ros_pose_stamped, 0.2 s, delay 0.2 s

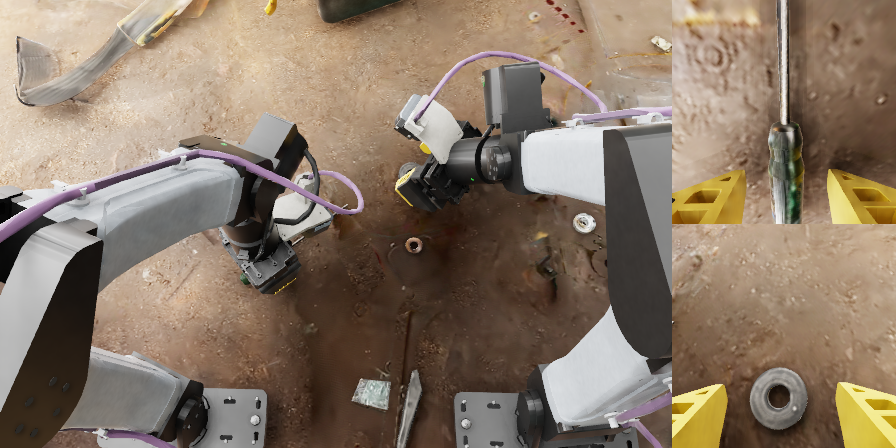R 334 -77 30, 33 60 -73, 86 -51 -2, 59. L 198 127 16, -4 4 -100, -77 -63 1, 42. Camera -5 -12 683, 36 6 -93, 2 -100 -6
right_pose: {position: {x: 0.3339, y: -0.0771, z: 0.0305}, orientation: {x: -0.810, y: -0.457, z: -0.313, w: 0.191}}
right_gripper: {position: 0.0591}
left_pose: {position: {x: 0.1980, y: 0.1266, z: 0.0159}, orientation: {x: -0.903, y: 0.429, z: 0.026, w: 0.008}}
left_gripper: {position: 0.0421}

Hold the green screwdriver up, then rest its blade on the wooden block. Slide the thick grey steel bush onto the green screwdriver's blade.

right_pose: {position: {x: 0.3310, y: -0.0766, z: 0.0112}, orientation: {x: -0.807, y: -0.460, z: -0.319, w: 0.189}}
right_gripper: {position: 0.0585}
left_pose: {position: {x: 0.1981, y: 0.1267, z: 0.0159}, orientation: {x: -0.903, y: 0.428, z: 0.026, w: 0.007}}
left_gripper: {position: 0.0416}
